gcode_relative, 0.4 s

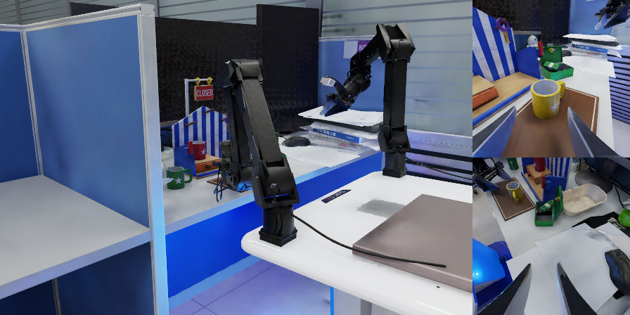R 285 -359 166, 43 66 -62, 84 -54 0, 31. L 315 34 52, 49 -87 -9, -87 -49 -1, 65. Camera -442 910 365, 65 -71 -25, -74 -68 0

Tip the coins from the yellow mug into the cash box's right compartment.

T1 G91 G1 X0.0 Y0.0 Z0.0 A0.0 B0.0 C0.0 S29.9
T2 G91 G1 X10.7 Y-25.0 Z-2.0 A0.1 B-0.1 C0.0 S66.4
